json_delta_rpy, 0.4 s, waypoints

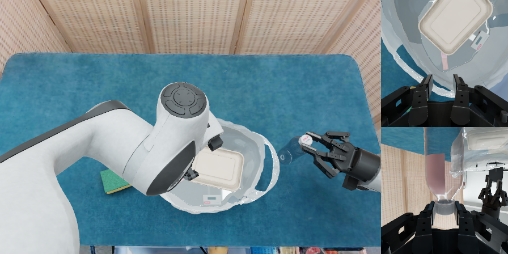R 464 -315 196, 42 90 -8, -91 42 -1, 29. L 386 29 183, -5 5 -100, -82 -57 1, 34. Camera 217 -9 848, 38 2 -92, 7 -100 1

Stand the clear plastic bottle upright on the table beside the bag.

{"right": {"position": {"x": 3.5, "y": -1.7, "z": -17.5}, "rotation": {"roll": 1.0, "pitch": 0.0, "yaw": 1.6}, "grip": 0.00}, "left": {"position": {"x": -1.4, "y": 0.0, "z": 2.0}, "rotation": {"roll": 0.0, "pitch": -0.2, "yaw": -0.2}, "grip": 0.40}}
